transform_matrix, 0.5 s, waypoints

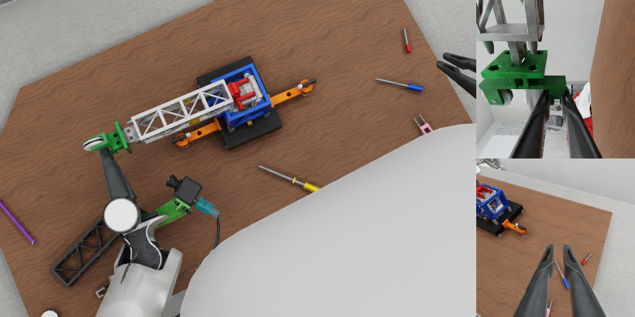R 243 -282 174, 85 37 -37, 40 -92 -1, 10. L 342 133 96, 100 -6 1, 1 1 -100, 12. Camera 151 45 817, 15 -8 -99, -45 -89 0
right matrix: 0.345 0.400 0.849 0.243 0.144 -0.917 0.373 -0.282 0.928 -0.006 -0.374 0.174; gripper: 0.010
left matrix: -0.057 0.006 0.998 0.342 -0.998 0.011 -0.057 0.133 -0.011 -1.000 0.005 0.096; gripper: 0.012

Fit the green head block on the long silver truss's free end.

right matrix: 0.346 0.400 0.849 0.243 0.144 -0.916 0.374 -0.282 0.927 -0.007 -0.375 0.175
left matrix: -0.056 0.004 0.998 0.341 -0.998 0.010 -0.056 0.130 -0.010 -1.000 0.003 0.096; gripper: 0.000
